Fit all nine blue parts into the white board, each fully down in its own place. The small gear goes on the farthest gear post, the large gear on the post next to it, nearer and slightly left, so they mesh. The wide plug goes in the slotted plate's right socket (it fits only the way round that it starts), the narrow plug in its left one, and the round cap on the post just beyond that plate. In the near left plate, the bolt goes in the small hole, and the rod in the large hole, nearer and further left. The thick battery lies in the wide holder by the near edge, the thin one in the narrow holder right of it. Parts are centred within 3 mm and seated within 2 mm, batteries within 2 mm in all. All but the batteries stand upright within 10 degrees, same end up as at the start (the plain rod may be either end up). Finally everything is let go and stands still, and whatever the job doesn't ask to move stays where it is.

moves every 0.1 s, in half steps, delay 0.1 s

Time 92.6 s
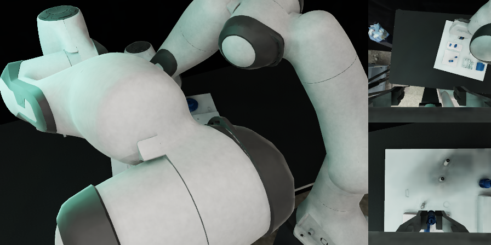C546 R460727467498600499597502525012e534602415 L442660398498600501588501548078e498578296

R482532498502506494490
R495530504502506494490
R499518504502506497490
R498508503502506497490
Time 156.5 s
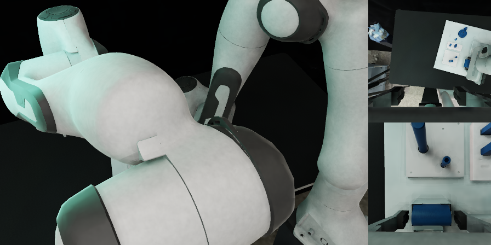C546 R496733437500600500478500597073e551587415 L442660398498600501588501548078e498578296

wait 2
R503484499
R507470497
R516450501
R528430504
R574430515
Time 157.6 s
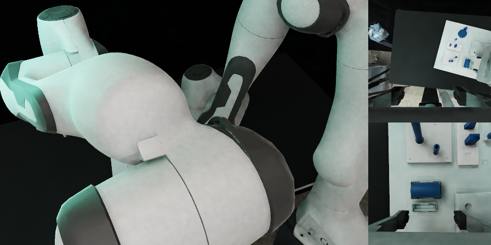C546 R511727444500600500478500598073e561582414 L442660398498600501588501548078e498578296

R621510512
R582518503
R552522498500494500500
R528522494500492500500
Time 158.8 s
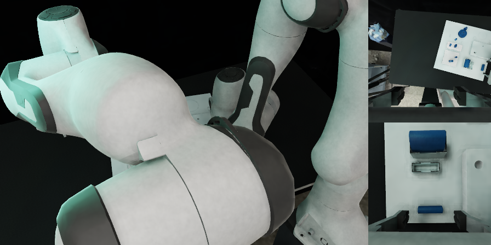C546 R526732446500600500478500598073e564582417 L442660398498600501588501548078e498578296

R503504499
R503502499
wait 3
R501506503
R498514503
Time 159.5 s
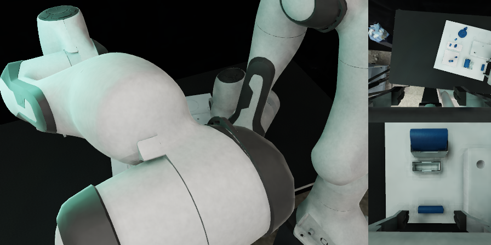C546 R527732446500600500477500597073e563582418 L442660398498600501588501548078e498578296

R498518503
R497520501
R498520499
R499516497
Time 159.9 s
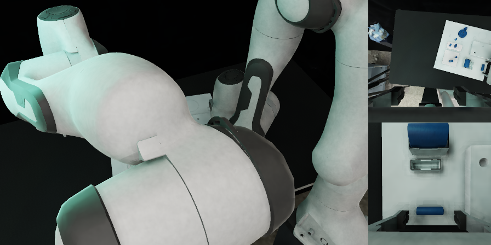C546 R527734446500600500477500597073e562584419 L442660398498600501588501548078e498578296

R499512497
R498506499
R498502499
R497500501
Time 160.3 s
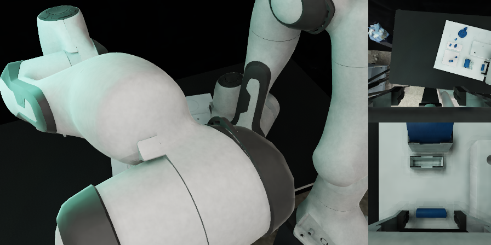C546 R527736445500600500476500597073e560585420 L442660398498600501588501548078e498578296

R497500501
R498502499
hold
R499504497
R499504497
hold
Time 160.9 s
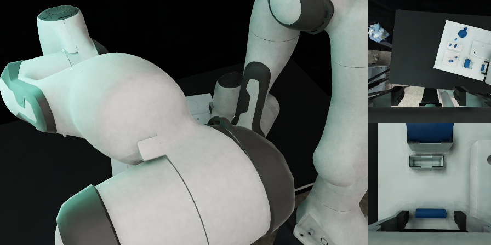C546 R527736445500600500476500597073e560585420 L442660398498600501588501548078e498578296

hold
hold
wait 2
R498500499500502500460
R498500499500500500460
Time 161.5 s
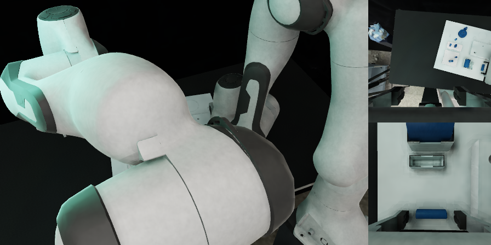C546 R527737445500600500476500597058e559585420 L442660398498600501588501548078e498578296

R500500500500500500460
R501494498500500500460
R501494498500500500460
R501494498500500500460
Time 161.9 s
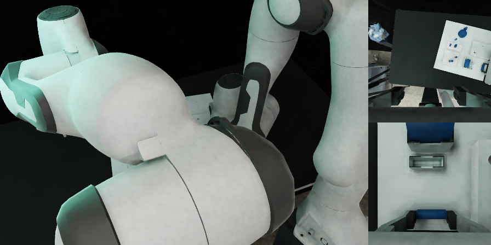C546 R527737445500600500476500597048e560585420 L442660398498600501588501548078e498578296

R502482497
R506470494
R506450494
R506430494
R486420488
R466414483
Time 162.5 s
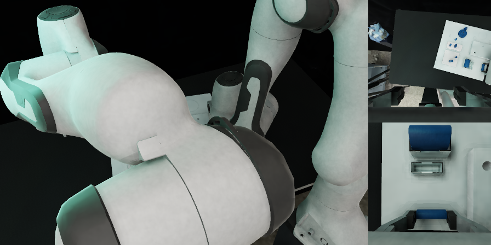C546 R524733445499600500476500597048e562583418 L442660398498600501588501548078e498578296

R438434471
R415456461
R419486464
R429512470
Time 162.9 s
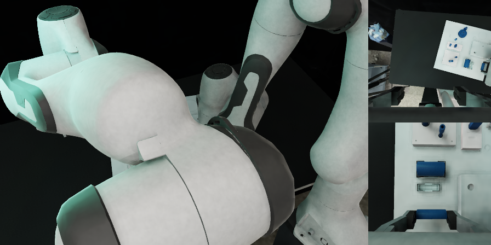C546 R513725441498600501476498597048e564580413 L442660398498600501588501548078e498578296

R455528480
R477538492496502495490
R496536502496502495490
R500530507
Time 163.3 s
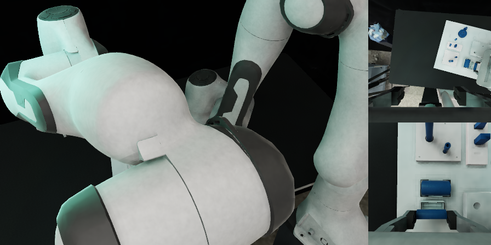C546 R507729437499600500476500597048e560582413 L442660398498600501588501548078e498578296

R502518508
R499510504
R499504502
hold
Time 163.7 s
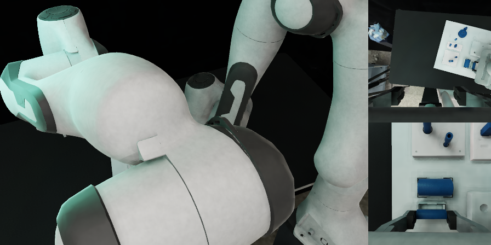C546 R507731438500600499477501597048e558584415 L442660398498600501588501548078e498578296

hold
R499502502
hold
hold
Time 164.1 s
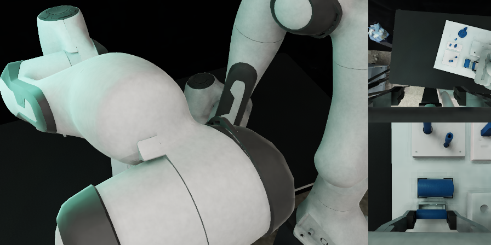C546 R507731438500600500477500597048e557584415 L442660398498600501588501548078e498578296

R500504500
R500504500
R500504500
hold
hold
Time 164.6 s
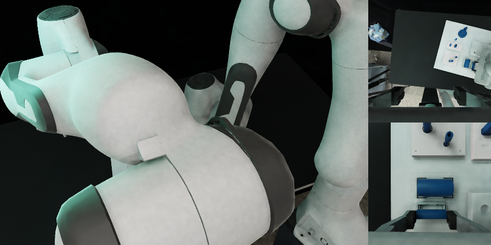C546 R507732438500600500477500597048e557584415 L442660398498600501588501548078e498578296

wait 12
R500502500
hold
hold
hold
R500504500
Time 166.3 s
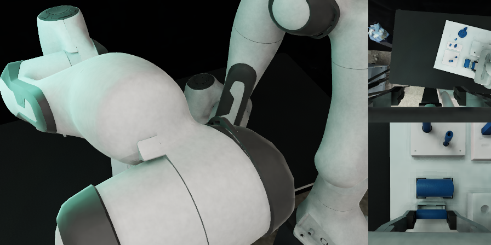C546 R507732438500600500477500597048e557584415 L442660398498600501588501548078e498578296

R500504500
R500506500
R500504500
R498504499
R497504501
hold
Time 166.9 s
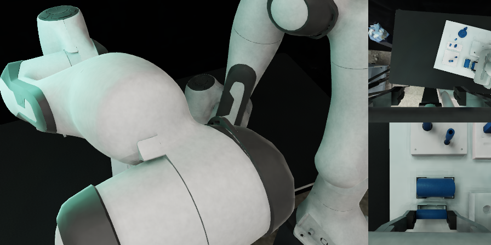C546 R507733438500600500477500597048e556585416 L442660398498600501588501548078e498578296

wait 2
R499502502
R499504502
hold
R500504500
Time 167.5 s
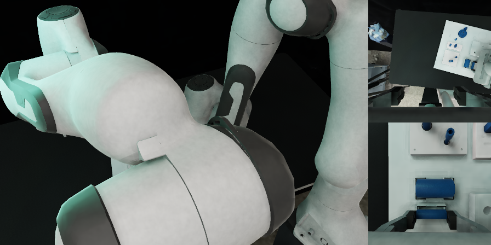C546 R507733438500600500477500597048e556585416 L442660398498600501588501548078e498578296

R501504498
R501504498
hold
R499504497
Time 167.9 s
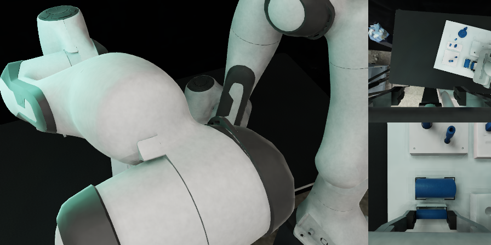C546 R507734438500600500477500597048e555586416 L442660398498600501588501548078e498578296

hold
R500504500
hold
R500504500
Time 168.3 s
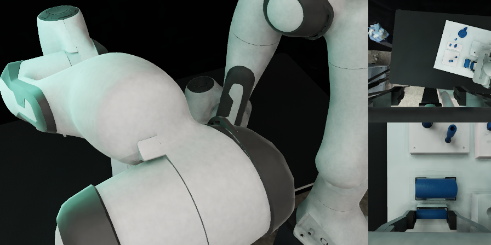C546 R507734438500600500477500597048e555586416 L442660398498600501588501548078e498578296

hold
R498504499
hold
R500504500
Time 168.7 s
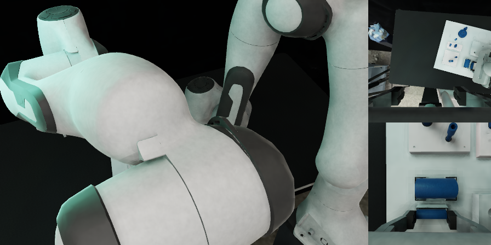C546 R507735438500600500477500597048e554586417 L442660398498600501588501548078e498578296

hold
hold
hold
hold
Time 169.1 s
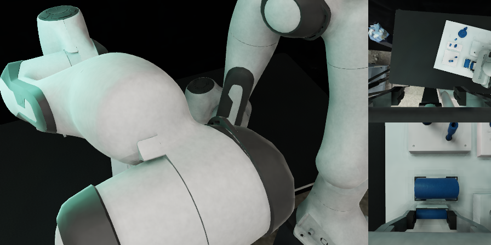C546 R507735438500600500477500597048e554586417 L442660398498600501588501548078e498578296

R500500500500502500521
R500500500500502500521
R500500500500500500520
R500500500500500500505
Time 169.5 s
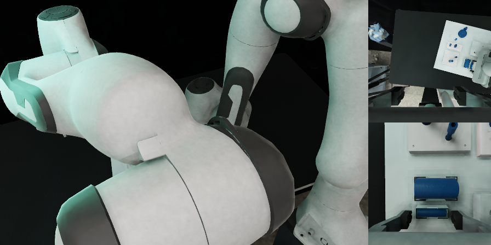C546 R507735438500600500477500597070e554587417 L442660398498600501588501548078e498578296

hold
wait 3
R499478502
R499456502
R500420507
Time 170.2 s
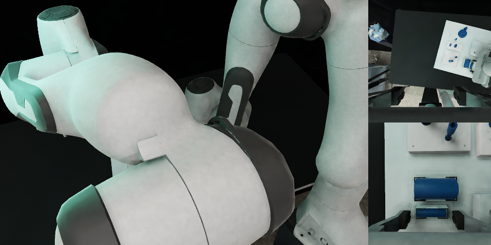C546 R506735438499600500477500597068e556585416 L442660398498600501588501548078e498578296

R505386515
R512364529
R520354539
R525364542
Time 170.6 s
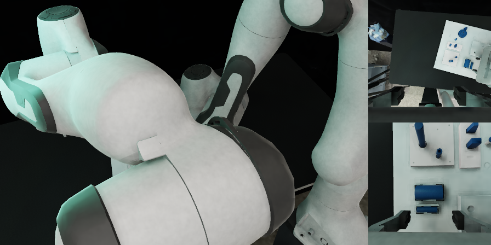C546 R503721442498600499479501598068e563580411 L442660398498600501588501548078e498578296

R528380542
R524404540
R521422538
R516442530
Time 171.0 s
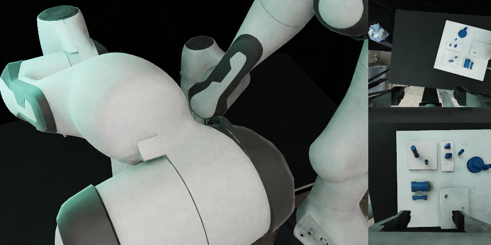C546 R505707449499600501479498598068e571574402 L442660398498600501588501548078e498578296

R516458523
R515472510
R516480501
R518484495
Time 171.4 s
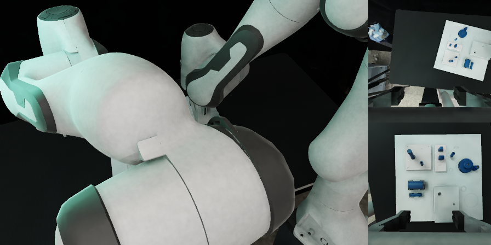C546 R504703454499600502479498598068e573574400 L442660398498600501588501548078e498578296

R516486494
R516486494
R515486495
R510486495
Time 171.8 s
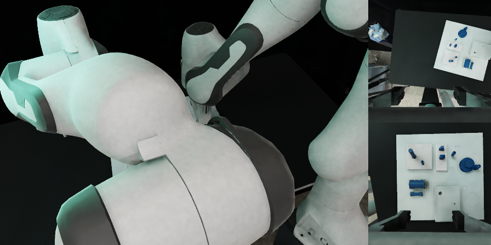C546 R506702454500600500478500598068e574573400 L442660398498600501588501548078e498578296

R506490494
R504496493
R504502493
R505506496
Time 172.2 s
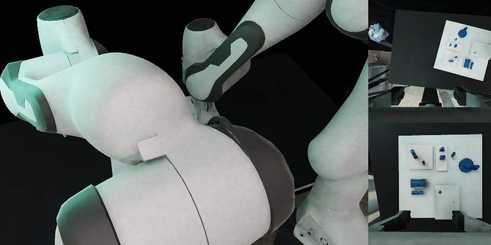C546 R506700453500600500477500597068e575573398 L442660398498600501588501548078e498578296

R503506499
hold
hold
R496502502
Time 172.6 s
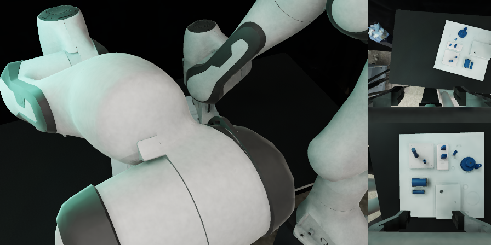C546 R507701453500600499477501597068e575573398 L442660398498600501588501548078e498578296

R496502502
R496502502
R496502502
hold
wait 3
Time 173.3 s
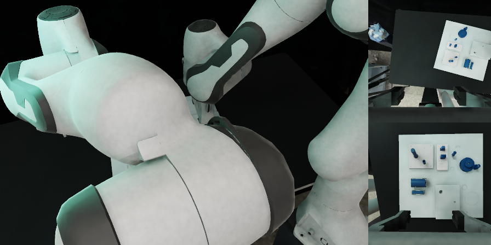C546 R507700453500600500477500597068e575573398 L442660398498600501588501548078e498578296

hold
hold
hold
hold
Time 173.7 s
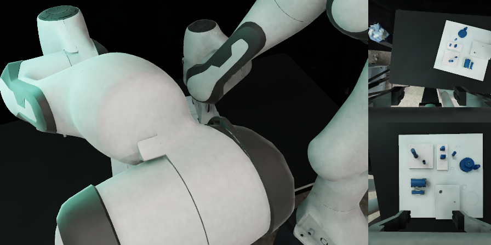C546 R507700453500600500477500597068e575573398 L442660398498600501588501548078e498578296

hold
hold
hold
hold
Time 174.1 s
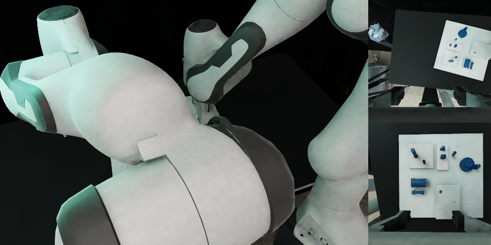C546 R507700453500600500477500597068e575573398 L442660398498600501588501548078e498578296

hold
hold
hold
hold
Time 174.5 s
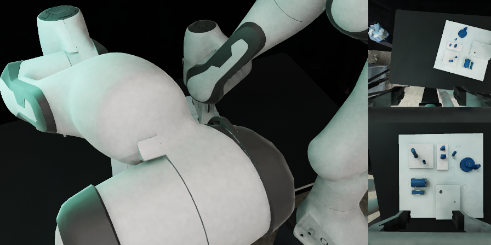C546 R507701453500600500477500597068e575573398 L442660398498600501588501548078e498578296

done
